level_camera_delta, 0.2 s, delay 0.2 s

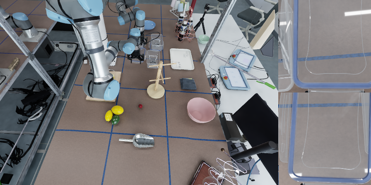R -19 900 954, 1 100 5, 99 -1 -15, 79. L 14 900 1182, -2 100 -5, -99 -1 15, 79. Camera 1002, 1 82 57, 100 -1 0

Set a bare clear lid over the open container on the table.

R633497504500491500489 L614497506499491500490
